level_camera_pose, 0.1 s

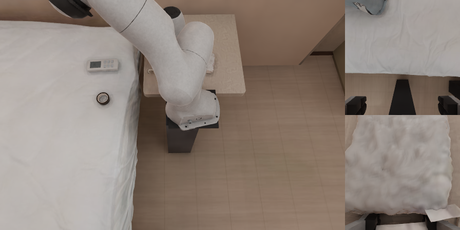R 48 917 642, 19 98 -4, -16 -1 -99, 45. L -268 574 -297, 2 100 0, -4 0 100, 78. Camera 936, 0 93 36, 100 0 0
R512729411519598496484499401045 L433644176502600500496500600078

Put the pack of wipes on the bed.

R523729410521598498491500400046
